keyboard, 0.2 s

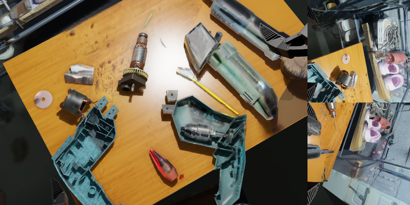R 216 767 309, -57 56 60, 65 -14 75, 94. L -246 897 -4, -17 58 79, 98 0 21, 94. Camera 1037, 0 99 17, 100 0 0

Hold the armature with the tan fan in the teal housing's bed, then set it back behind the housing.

R> a17 f13 s3 i2 q8 l3 x8
